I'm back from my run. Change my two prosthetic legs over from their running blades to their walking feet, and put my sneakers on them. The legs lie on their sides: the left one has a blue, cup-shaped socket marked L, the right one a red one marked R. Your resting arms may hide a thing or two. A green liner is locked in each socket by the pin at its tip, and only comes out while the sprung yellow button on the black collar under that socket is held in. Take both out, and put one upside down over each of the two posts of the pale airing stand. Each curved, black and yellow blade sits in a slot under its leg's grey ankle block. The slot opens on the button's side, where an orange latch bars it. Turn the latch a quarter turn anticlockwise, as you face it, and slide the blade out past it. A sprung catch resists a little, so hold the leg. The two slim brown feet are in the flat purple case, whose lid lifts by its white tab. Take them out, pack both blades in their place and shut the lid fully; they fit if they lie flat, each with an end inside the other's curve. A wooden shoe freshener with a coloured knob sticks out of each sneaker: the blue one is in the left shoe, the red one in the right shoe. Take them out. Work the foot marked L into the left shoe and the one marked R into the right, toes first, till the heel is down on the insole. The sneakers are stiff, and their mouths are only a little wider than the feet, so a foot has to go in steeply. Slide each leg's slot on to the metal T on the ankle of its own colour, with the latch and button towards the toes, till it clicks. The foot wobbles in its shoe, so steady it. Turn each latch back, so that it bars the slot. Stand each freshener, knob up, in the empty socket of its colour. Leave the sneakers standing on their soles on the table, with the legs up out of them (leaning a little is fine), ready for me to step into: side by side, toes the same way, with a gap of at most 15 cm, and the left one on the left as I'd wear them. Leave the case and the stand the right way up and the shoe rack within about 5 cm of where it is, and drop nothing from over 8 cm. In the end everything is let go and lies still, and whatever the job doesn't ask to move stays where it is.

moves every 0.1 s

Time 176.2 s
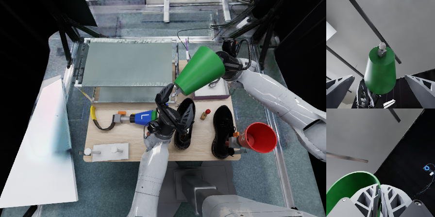C571 R521583311424437484441557558005e617609260 L513594291527411536558486420077e481633192

L505476504499499501500
L506474504
L507479505e514503499
L507480506e518505501
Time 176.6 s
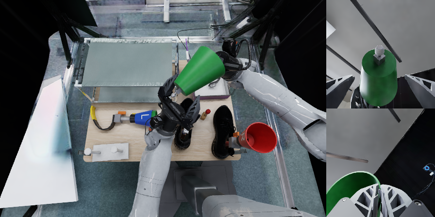C571 R521583311424437484441557558005e617609260 L516585293529412537558486420077e482633191

L503479507
L502487504500499500494
L501495501500500500494
L500499500500500500489
